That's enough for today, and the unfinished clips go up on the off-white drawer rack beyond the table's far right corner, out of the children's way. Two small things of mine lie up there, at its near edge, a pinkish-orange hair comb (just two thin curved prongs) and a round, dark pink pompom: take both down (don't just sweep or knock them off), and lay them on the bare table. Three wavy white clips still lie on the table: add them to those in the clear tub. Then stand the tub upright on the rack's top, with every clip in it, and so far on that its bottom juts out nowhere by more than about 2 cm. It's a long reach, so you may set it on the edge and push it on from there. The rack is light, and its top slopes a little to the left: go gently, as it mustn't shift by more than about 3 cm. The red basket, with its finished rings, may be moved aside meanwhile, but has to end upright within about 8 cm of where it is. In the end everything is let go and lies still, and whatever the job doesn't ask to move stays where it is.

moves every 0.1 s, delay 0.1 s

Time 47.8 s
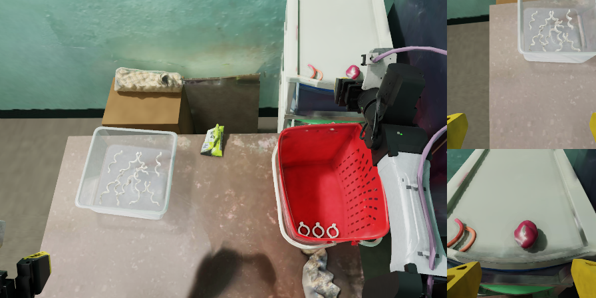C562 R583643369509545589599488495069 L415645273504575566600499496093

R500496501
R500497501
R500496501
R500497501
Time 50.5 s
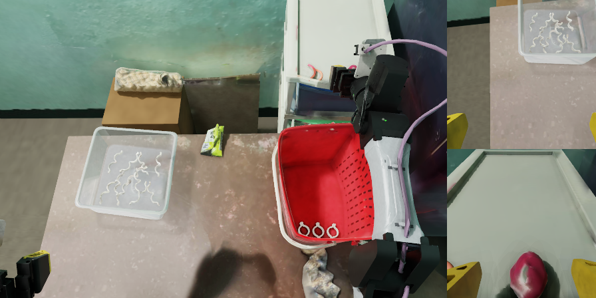C562 R584650384510539592599489494069 L414645274504574567600499495093

R503511506
R503514504
R502513501497500500500
R503513501497500500500
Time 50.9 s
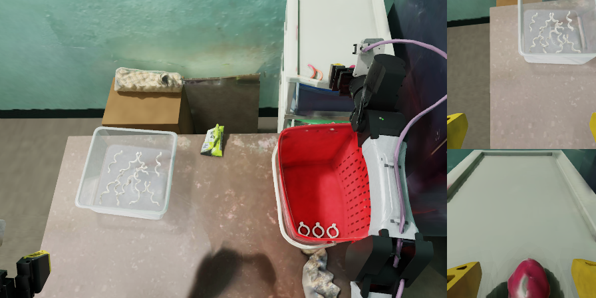C562 R585652387511538592599488493069 L414645274504574567600499495093

R502513502497500500500
R503513502
R502512501
R502509499
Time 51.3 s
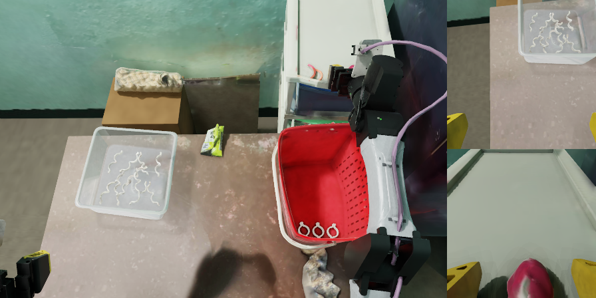C562 R585654388511538592599488493069 L414645274504574567600499495093

R502505499
R502505498
R502505498
R502506498
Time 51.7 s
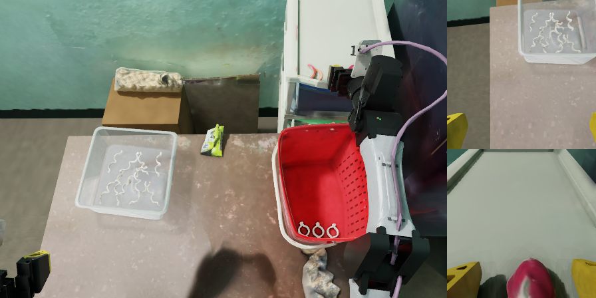C562 R585653388511538592599488493069 L414645274504574567600499495093

R502507498
R502507498
R502506498
R502506498
R502506498
R502506498
R502506498
R502506498497500500495
R502506498497500500495
R502506498498500500492
R502506498498500500492
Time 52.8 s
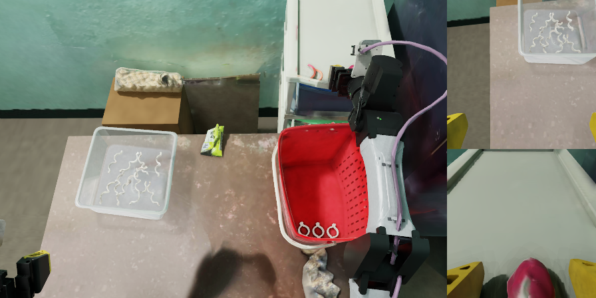C562 R585653388511538592599488493063 L414645274504574567600499495093

R502507498498500500492
R502506498498500500492
R502506498498500500492
R502505498498500500492
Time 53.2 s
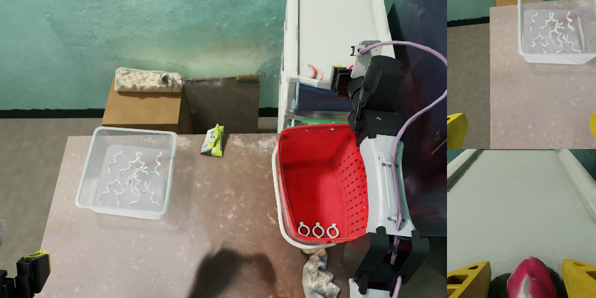C562 R585654388511539592599488493053 L414645274504574567600499495093

R502505498498500500492
R502505498498500500492
R502505498498500500492
R502505498498500500492
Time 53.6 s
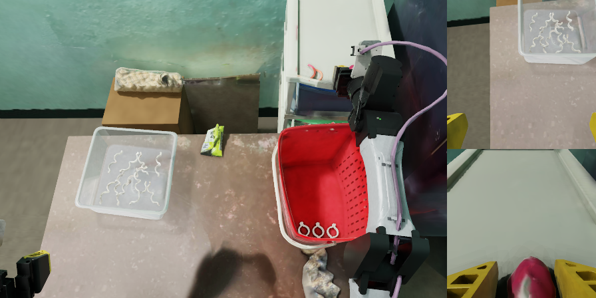C562 R585654388511539592599488493041 L414645274504574567600499495093

R502505498498500500492
R502505499498500500492
R501504499498500500492
R501503499499500500492
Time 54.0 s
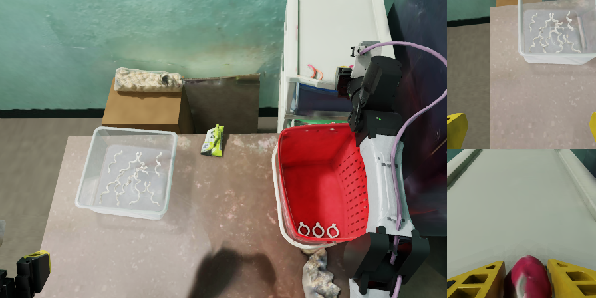C562 R585655388511540591599488494030 L414645274504574567600499495093

R501502499499500500492
R501502499499500500492
R501501499499500500492
R501501499499500500492
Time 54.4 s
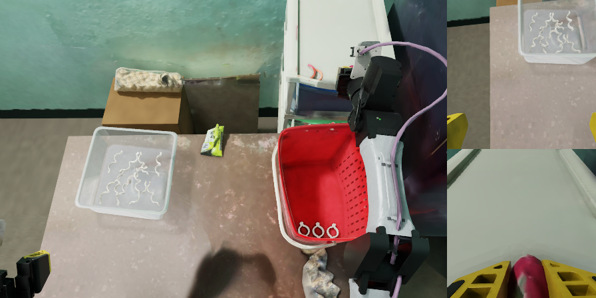C562 R585655388511540591599489494022 L414645274504574567600499495093

R501501499499500500495
R500501499500500500495
R500501499500500500506
hold
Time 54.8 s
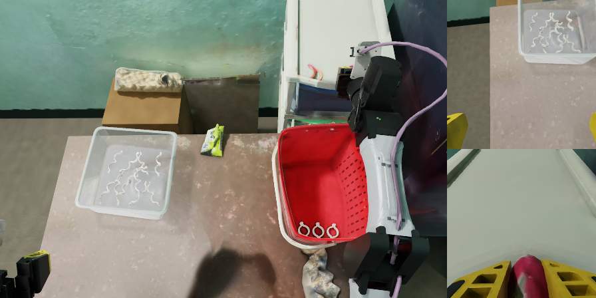C562 R585655388511540591599488494022 L414645274504574567600499495093

hold
R501499498
R501499498
R500499498
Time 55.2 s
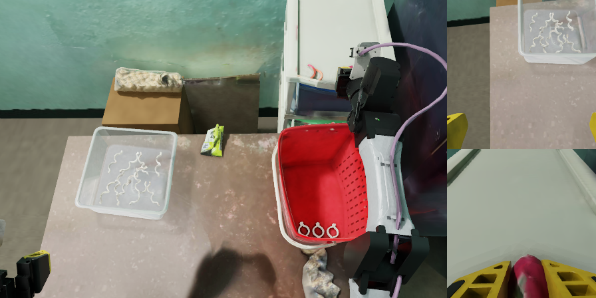C562 R585656388511539591599488493022 L414645274504574567600499495093

R500499498
R500499498
R499488495501500500500
R499478492502500500500
R498463489505500500500
R497450486507500500500
R489443482509500501500
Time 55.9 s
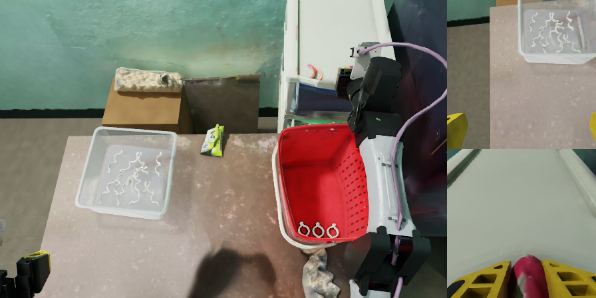C562 R585654387511540591599488494022 L414645274504574567600499495093

R481439479510499501500
R464449475507498502500
R447457475506497502500
R434469474504496502500
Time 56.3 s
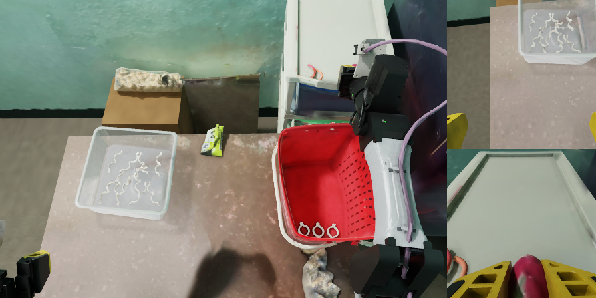C562 R578646380509540591599490495022 L414645274504574567600499495093

R430476474502496502500
R434478474502497503500
R439477474502499503500
R442479472501500503500
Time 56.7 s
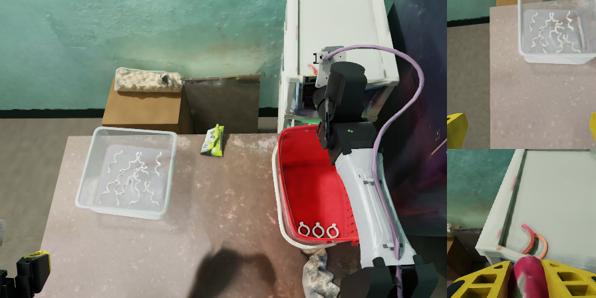C562 R556646372502543590600491502022 L414645274504574567600499495093

R442480471500500503500
R441483470499500504500
R442486469498500504500
R443492469497500504500
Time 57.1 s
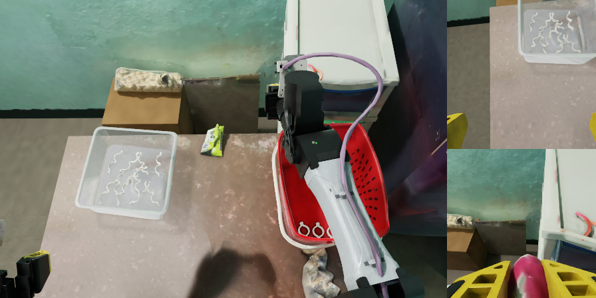C562 R532645363497547588600493507022 L414645274504574567600499495094

R445496468496499504500
R448504468496499504500
R450511468495499504500
R458522470495500503500
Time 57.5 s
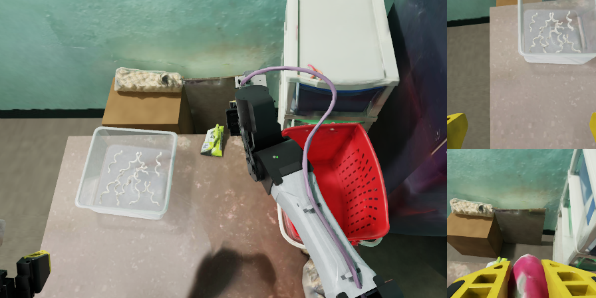C562 R515649355492552585599495512022 L414645274504574567600499495094

R463529472495501503500
R474538476495502503500
R481539482497502503500
R490539488499502503500
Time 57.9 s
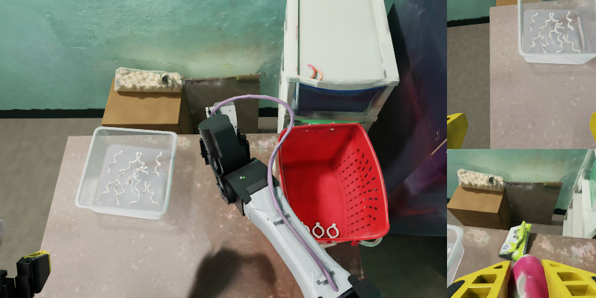C562 R502670343491565576599495515022 L414645274504574567600499495094

R494539493501502504500
R496541496501502504500
R495543497501501504500
R493546498501500504500
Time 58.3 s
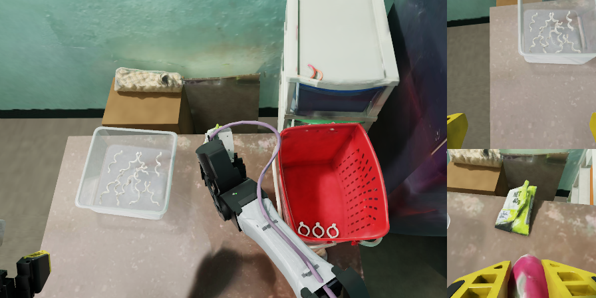C562 R504687338493569572599495514022 L414645274504574567600499495094

R491554498499499504500
R491552498498499503500
R490545499499499503500
R490528501501499503500
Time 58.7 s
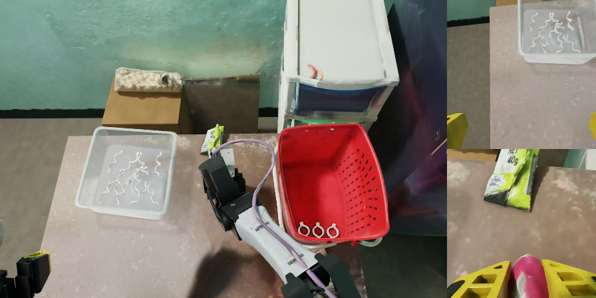C562 R505705335494573568599495514022 L414645274504574567600499495094

R490517503503499504500
R490512503503499504500
R491513502503499503500
R492511502
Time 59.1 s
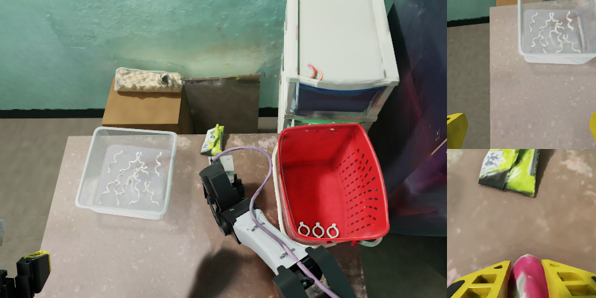C562 R504710335492572569599497514022 L414645274504574567600499495094

R493509501
R493505502501499502540
R493504501501499501540
R494504501500499501531
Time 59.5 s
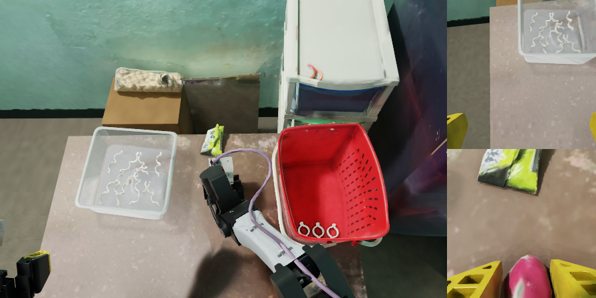C562 R504711335492572569599498514048 L414645274504574567600499495094

R494504501500500501508
R494504501500500501505
R494504501
R494504501
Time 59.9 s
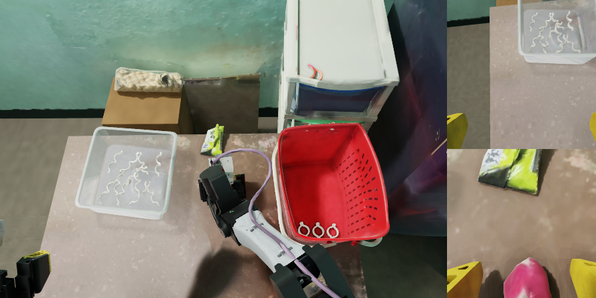C562 R504711335492571569599498514068 L414645274504574567600499495094

R494504501
R495503501
R496499502
R497497503
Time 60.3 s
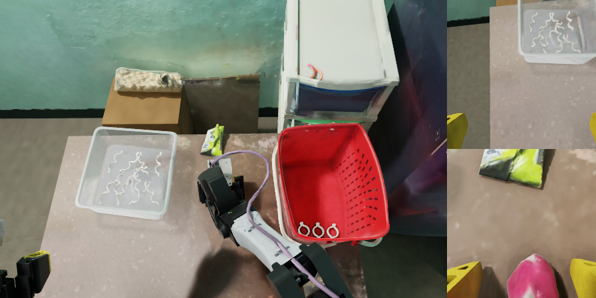C562 R503713335491572569599498514068 L414645274504574567600499495094

R498497503
R498497503
R498497503
R498497503
R498497503
R498497503
R498497503
R499497502
R499497501
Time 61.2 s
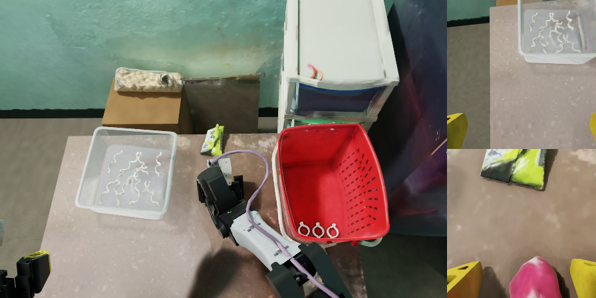C562 R502713335491572569599498514068 L414645274504574567600499495094

R500498501
R500498501
R500498501
R500498501
R500498501
R500498501
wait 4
R500485499
R500471498
R500449498502500500500
R500429497504500501500
R500412499507500501500
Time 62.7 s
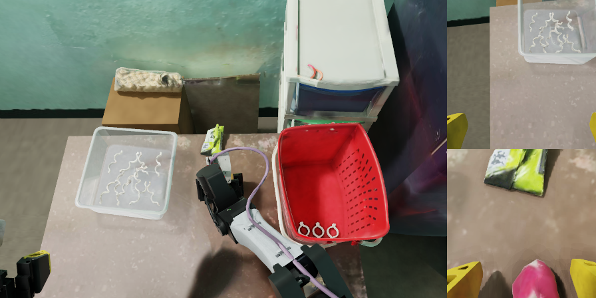C562 R502706335491572569599498515068 L414645274504574567600499495094

R500407500509501501500
R502413499508502500500
R505423497506502498500
R511428497505502497500
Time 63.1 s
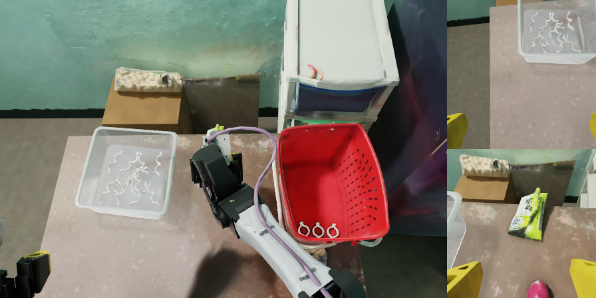C562 R499678339488562577599502514068 L414645274504574567600499495094

R516428498506502497500
R527428501507502497500
R538428505509503497500
R552437511508503496500
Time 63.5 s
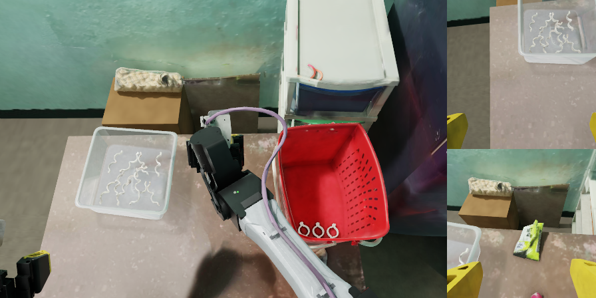C562 R500660341488557581599502514068 L414645274504574567600499495094

R564446515507502494500
R569459517506500494496
R568469516505499494500
R566476515505497494500
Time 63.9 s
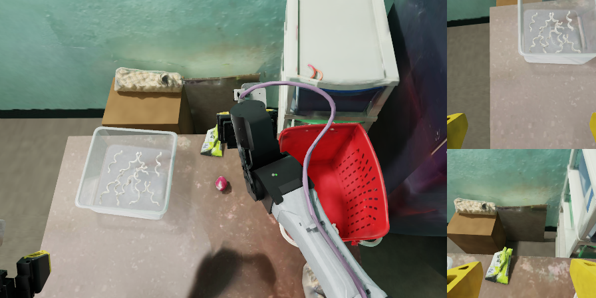C562 R522647350495551586600497508065 L414645274504574567600499495094

R564477516506496495500
R563475518508495496500
R562475519509495496500
R558476521510495496495
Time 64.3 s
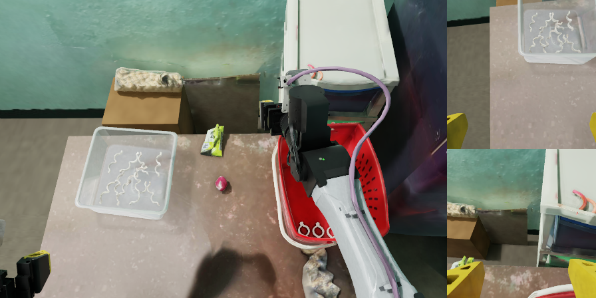C562 R545645357498549587599493507065 L414645274504574567600499495094

R554481525510495495495
R543493529507494496500
R535506532504495497500
R518517533502495498500
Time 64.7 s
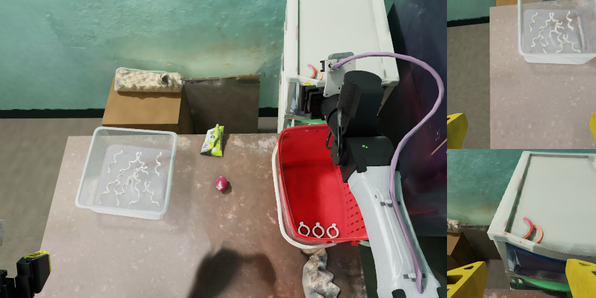C562 R562640366498542591599489507061 L414645274504574567600499495094

R506520532501495498500
R500515525501496499500
R499508519501497499500
R500503513
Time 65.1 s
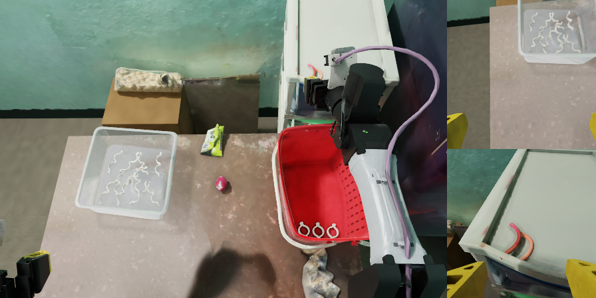C562 R564648375497542591599489509061 L414645274504574567600499495094

R501501510
R501503506
R501506503
R501507501
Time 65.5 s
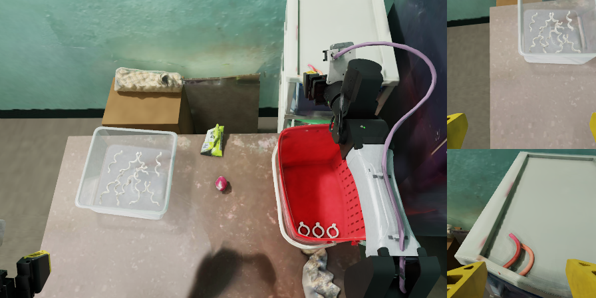C562 R564647378497540592599488509061 L414645274504574567600499495094

R501506500
R501505499
R501505499
R501505500
R501505500
R501505499
R501505499
R501505499
R501505499
R501505500
R500511506
R499516513499500500500
R498522519499501500500
